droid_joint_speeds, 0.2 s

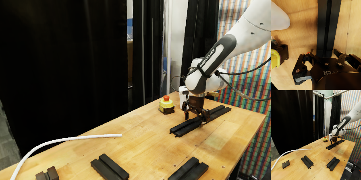R joints -26 22 9 -126 -6 148 -103, 537 -161 8, 1 0 -100, -100 0 -1, 84. Camera 87 492 482, 78 -51 -35, -56 -83 -4

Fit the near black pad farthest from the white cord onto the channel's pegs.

[0.02, -0.01, -0.02, -0.01, -0.03, 0.02, 0.04, 0.48]
